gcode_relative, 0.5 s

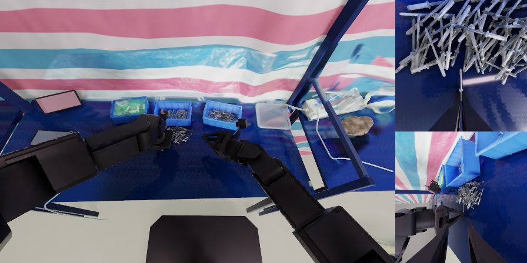R 493 0 95, 53 76 -37, -5 -41 -91, 25. L 496 170 12, 0 -1 -100, -16 -99 0, 2. Base. Camera 216 24 623, 50 1 -87, 1 -100 -1

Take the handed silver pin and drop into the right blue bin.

T1 G91 G1 X19.6 Y39.1 Z-3.3 A0.1 B0.0 C-0.1 S26.2
T2 G91 G1 X-11.0 Y-7.0 Z9.3 A-3.3 B0.7 C-3.3 S0.0
